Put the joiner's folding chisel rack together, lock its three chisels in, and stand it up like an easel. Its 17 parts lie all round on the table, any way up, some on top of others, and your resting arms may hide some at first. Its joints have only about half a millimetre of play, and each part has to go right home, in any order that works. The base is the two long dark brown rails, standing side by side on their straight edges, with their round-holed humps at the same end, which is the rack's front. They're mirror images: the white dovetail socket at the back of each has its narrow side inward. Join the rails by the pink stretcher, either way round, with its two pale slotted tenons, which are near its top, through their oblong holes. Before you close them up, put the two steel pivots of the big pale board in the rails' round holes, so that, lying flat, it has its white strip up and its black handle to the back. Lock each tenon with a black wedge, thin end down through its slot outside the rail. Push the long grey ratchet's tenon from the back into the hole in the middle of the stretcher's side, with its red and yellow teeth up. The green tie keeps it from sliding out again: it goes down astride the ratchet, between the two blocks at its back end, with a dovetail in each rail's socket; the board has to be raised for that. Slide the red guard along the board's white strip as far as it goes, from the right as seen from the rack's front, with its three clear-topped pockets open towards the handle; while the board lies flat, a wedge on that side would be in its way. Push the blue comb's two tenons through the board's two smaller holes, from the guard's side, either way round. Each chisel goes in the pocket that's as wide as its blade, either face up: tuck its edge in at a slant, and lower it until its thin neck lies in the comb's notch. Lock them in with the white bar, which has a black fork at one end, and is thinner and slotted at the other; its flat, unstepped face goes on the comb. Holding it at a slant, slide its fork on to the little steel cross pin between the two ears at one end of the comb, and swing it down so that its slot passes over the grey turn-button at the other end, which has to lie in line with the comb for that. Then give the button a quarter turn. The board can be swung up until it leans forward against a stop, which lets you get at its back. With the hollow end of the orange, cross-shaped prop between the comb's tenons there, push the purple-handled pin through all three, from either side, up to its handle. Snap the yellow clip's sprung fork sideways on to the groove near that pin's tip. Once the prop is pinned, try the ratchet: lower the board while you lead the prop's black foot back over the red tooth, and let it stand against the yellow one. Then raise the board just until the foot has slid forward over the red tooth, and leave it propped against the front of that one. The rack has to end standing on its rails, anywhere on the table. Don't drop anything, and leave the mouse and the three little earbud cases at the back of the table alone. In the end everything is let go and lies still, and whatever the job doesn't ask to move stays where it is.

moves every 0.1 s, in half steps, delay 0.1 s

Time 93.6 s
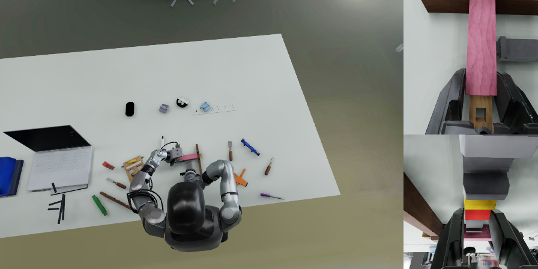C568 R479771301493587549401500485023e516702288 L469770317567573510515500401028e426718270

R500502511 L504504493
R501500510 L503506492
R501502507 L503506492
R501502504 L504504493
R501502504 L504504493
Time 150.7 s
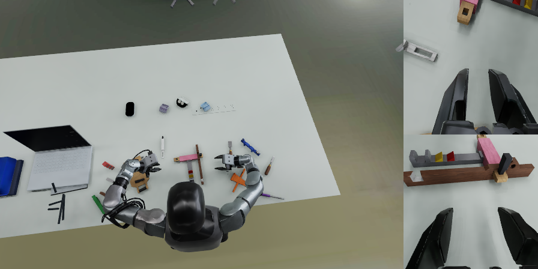C568 R512763307411546502501498600049e550715272 L435759300561578515538488408021e408701252

L453502476505502506500
L450504473505504509500
L442504467504506513500
L429506460502506517500
L447504470501506513500
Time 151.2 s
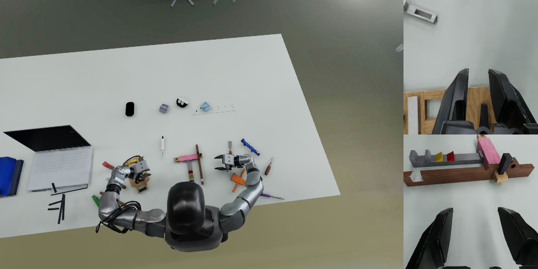C568 R512763307411546502501498600049e550715272 L423760293555582516535495407021e406698246

L456504473501506513500
L458504473501506513500
L458504473500506511500
L465504478500506508500
L471504481500504508500
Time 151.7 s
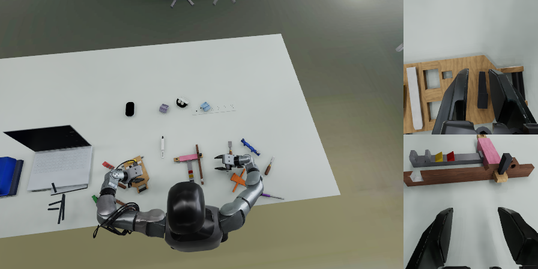C568 R512764307411546502501498600049e550715272 L415761289549586514530499405021e406697244

L475502482498504507500
L476502484498502507500
L478502485500500506500
L479502484500500506500
L476500487500500506500
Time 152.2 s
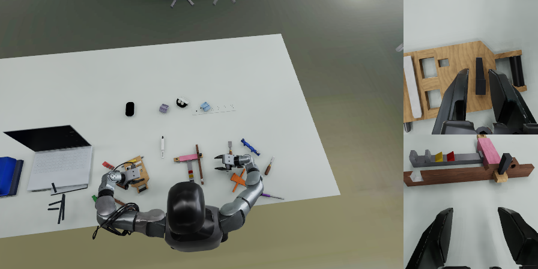C568 R512764307411546502501498600049e550715272 L412762286546588512527500404021e406697244

L482500490
L486500491
L492500491
L492500494
L492500494
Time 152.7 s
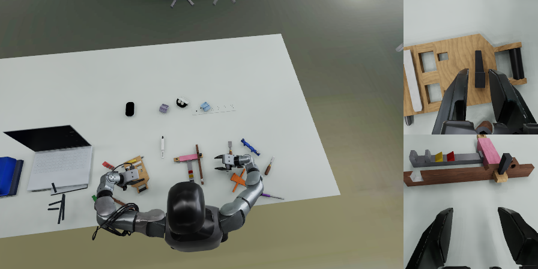C568 R512764307411546502501498600049e550715272 L410762285545588513526501403021e406697243

L492500494
L493500493
L492500494
L492500494
L492500494
L495500494
L495500494
L496500496
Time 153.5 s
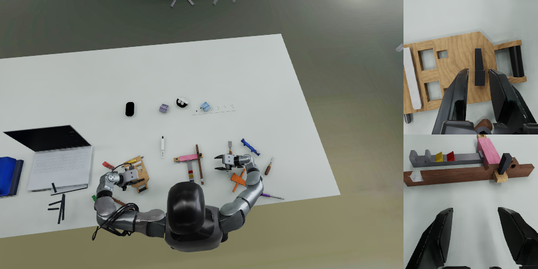C568 R512764307411546502501498600049e550715272 L410762285545589513527501404021e406697243

L496500496
L496500496
L497500497
L497498497
hold
L497498497
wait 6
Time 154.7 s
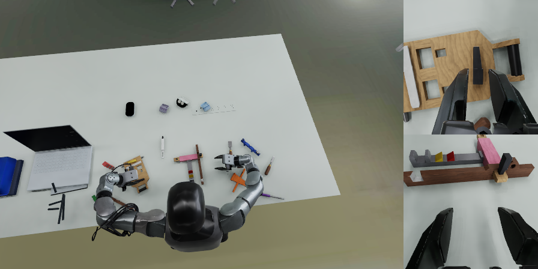C568 R512764307411546502501498600049e550715272 L409762284544589512527500404021e406697243

hold
L496512498
L494520497503498500500
L493524498
L496520498503496500500
L497518503
L499518501
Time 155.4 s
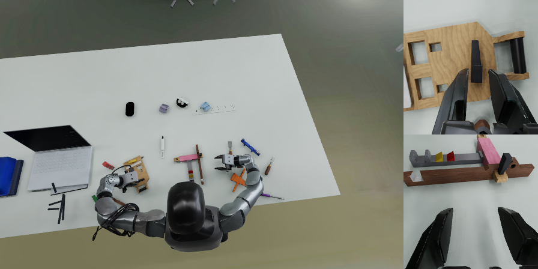C568 R512764307411546502501498600049e550715272 L408766283543589513529501404021e406699243

L501518504
L501512501
L501506501
hold
hold
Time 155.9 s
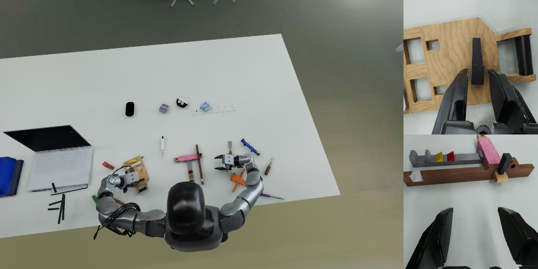C568 R512764307411546502501498600049e550715272 L408768284544589514529501404021e406701244

hold
L500502500499500499478
L500500500499500499478
L500500500500500500487
L501500501500500500488
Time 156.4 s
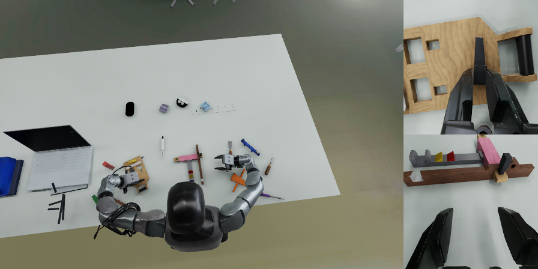C568 R512764307411546502501498600049e550715272 L408768284544589514529501404013e406701244

L501500501501500499488
L500496500
L500494500
L501494501
L501494501
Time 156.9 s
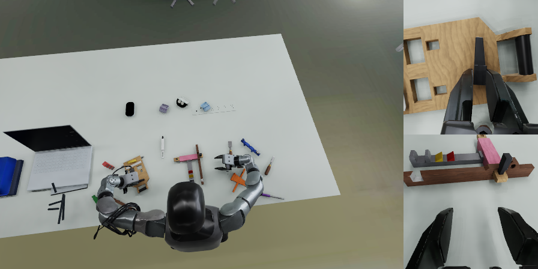C568 R512764307411546502501498600049e550715272 L408768284544589514529501404013e406701244

L501496501
L500496503
L500498503
L499498501
L499498501
L500496503
L499498501
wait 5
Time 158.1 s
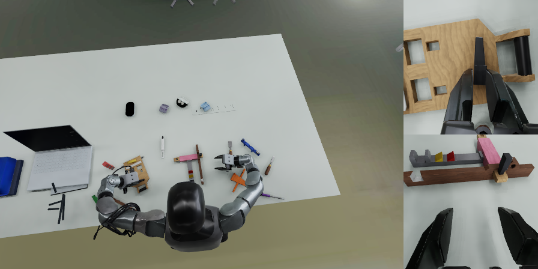C568 R512764307411546502501498600049e550715272 L408768284544589514529501404013e406700244

hold
hold
L501474504500496500490
L501450507500494500490
L507454519499478499490
L513476529499464499490
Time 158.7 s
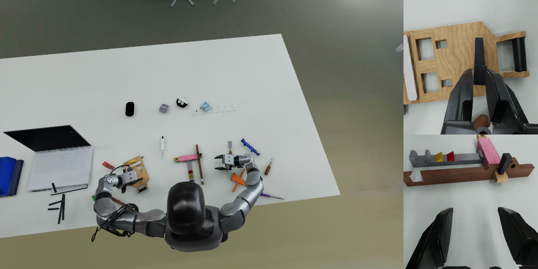C568 R512764307411546502501498600049e550715272 L407761285542589517534502406013e406697242

L514494536497456497490
L512498539499454499490
L510500540499454499490
L510500540500452500490
L509500538500452500490
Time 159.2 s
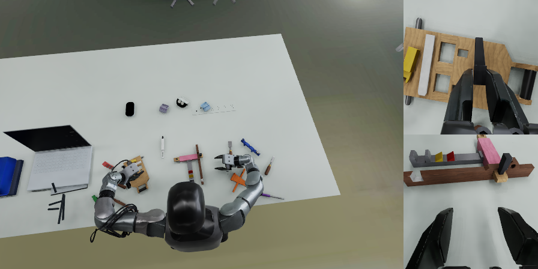C568 R512764307411546502501498600049e550715272 L410761293535589530564501423012e406694242

L512502539499454499490
L510500540499454499490
L512500539500454500490
L512500539500454500490
L512500539501454499490
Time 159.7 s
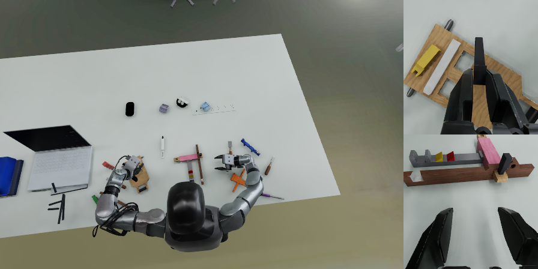C568 R512764307411546502501498600049e550715272 L411761301522589540587501451012e406695245

L513498540500454497490
L512496539500454497490
L511496541501454499490
L509496541500454500490
L509494541500454500490
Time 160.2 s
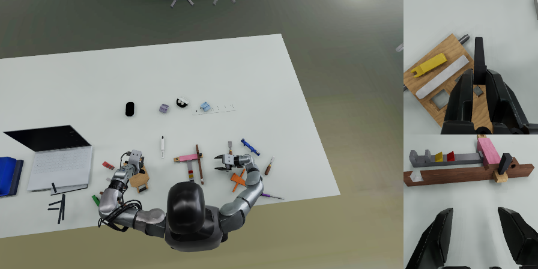C568 R512764307411546502501498600049e550715272 L413762309507589544599500484012e408698250

L511494541501454499490
L507492540501454499490
L509492541501454499490
L511490544504454499490
L509488544504452499490
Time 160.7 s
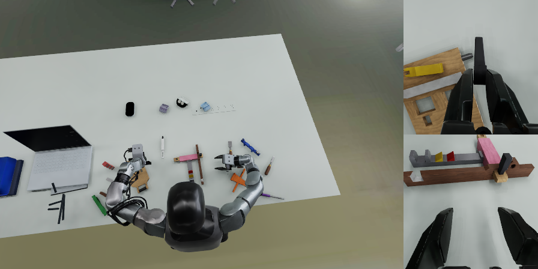C568 R512764307411546502501498600049e550715272 L415765316491591541598501519013e411705257

L504478548506452500490
L500476550507452502490
L504488543504454499490
L499492542504452502490
L498502532504464502490
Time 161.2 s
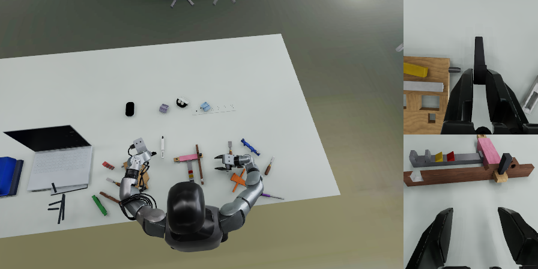C568 R512764307411546502501498600049e550715272 L416764324477590537585500553013e419716264

L501514521504480502490
L495514513503490503490e524522511
L501514513e525522509
L504510510503500503490
L494500511505498506490
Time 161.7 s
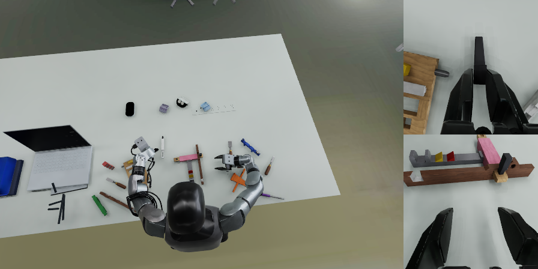C568 R512764307411546502501498600049e550715272 L416769326473591533578500562013e424719267

L502504511
L504502513
L504500510
L505500509
L505502509501506501490
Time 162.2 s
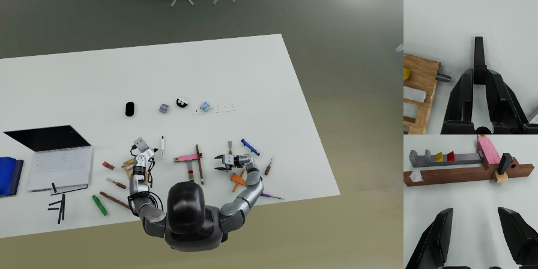C568 R512764307411546502501498600049e550715272 L415770326472590534577500564013e425720268

L507500507e513510505
L508500506500506503490e513510505
L507498504
L508500503
L508500503
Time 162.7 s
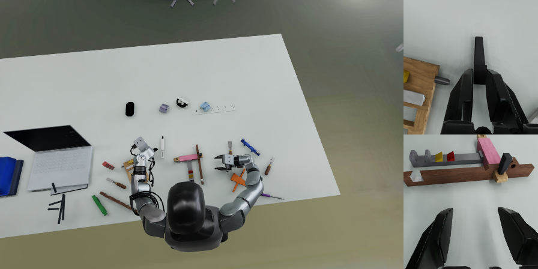C568 R512764307411546502501498600049e550715272 L415770327472590534577500563013e426721268

L508500503
L508500503
L508500503
L507500502
L507500502
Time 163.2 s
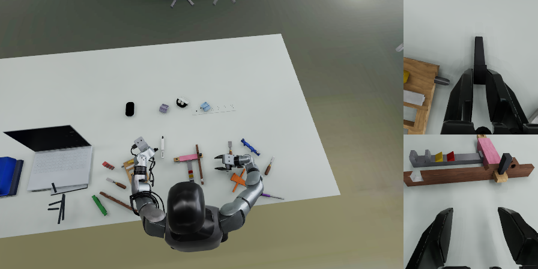C568 R512764307411546502501498600049e550715272 L415770327472589534578501563013e426721268

L506500503
L504500502
L504500502
L504500502
L504500502
L504500502
L504500502
L504500502
L504500502
L504500502
L504500502501500499514
L503500500500500500514
L501500501500500500511
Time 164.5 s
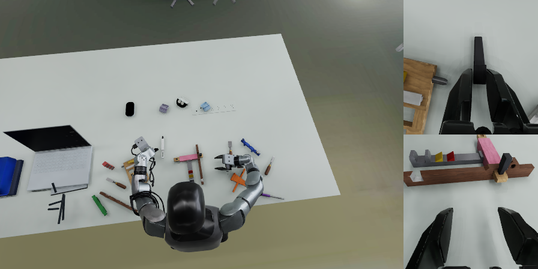C568 R512764307411546502501498600049e550715272 L417770328473589536579499561023e426721268

L494500497
L494500497
L494500497
L494500497
L495476491
L496452484
L485436484493512501496
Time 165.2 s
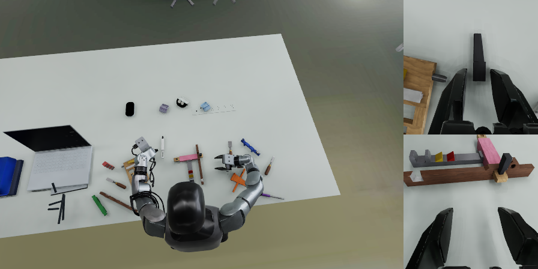C568 R512764307411546502501498600049e550715272 L416769325472590533579502561025e426720268

L473430489489524502500
L459450483481532507500
L467470479476536506500e494450520
L467484479474536508500e501448524
L467488479474536511500
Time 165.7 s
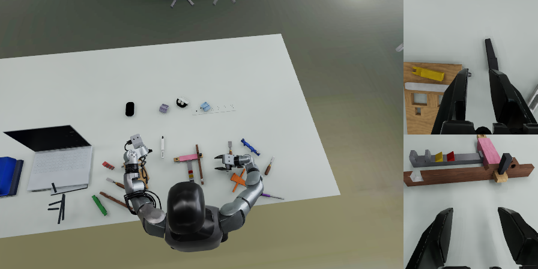C568 R512764307411546502501498600049e550715272 L411758324477593529591510540022e423711270

L468496478473534512500
L465496478474534513500
L467500479473534515500
L467500479473536515500
L465496483474536516500
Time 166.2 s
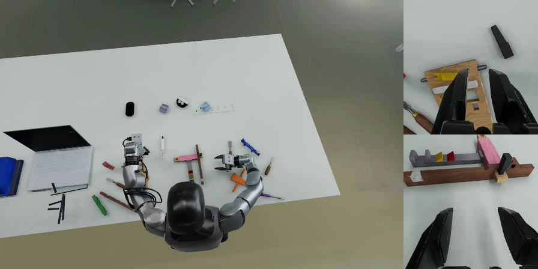C568 R512764307411546502501498600049e550715272 L409758320480596517598519509022e426703275

L464494485475536515500
L465492489478536515500
L464490490478536515500
L468488492478538515500
L469486493478538515500
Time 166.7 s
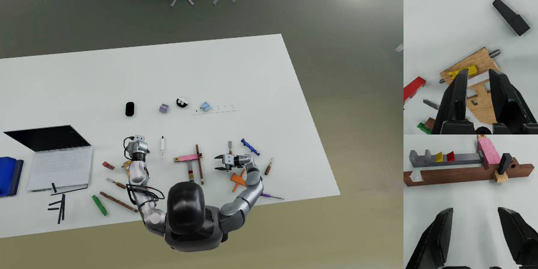C568 R512764307411546502501498600049e550715272 L405759317478597505595523477022e430702278

L469486493478538515500
L470486495480540514500
L472486496480540514500
L475486496480540514500
L473486498480540514500
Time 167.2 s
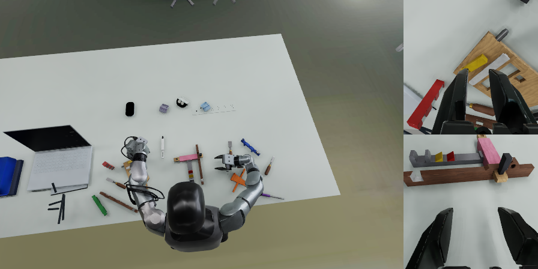C568 R512764307411546502501498600049e550715272 L402759314472596495581521446022e430702277

L475486496480540514500
L472486496478540512500
L475488496480540511500
L475490496480540511500
L475492496480540511500
